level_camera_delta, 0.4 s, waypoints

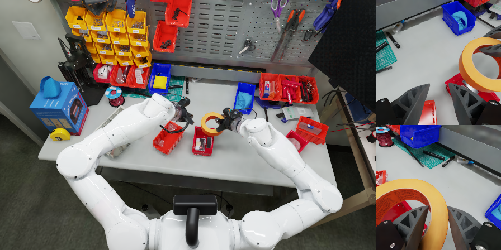R 165 918 649, -40 62 68, 82 -9 57, 24. L 13 885 636, 39 78 49, 76 3 -65, 27. Camera 1089, 1 84 55, 100 -1 0

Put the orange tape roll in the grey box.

R483496503500499499476 L526498505500506501501
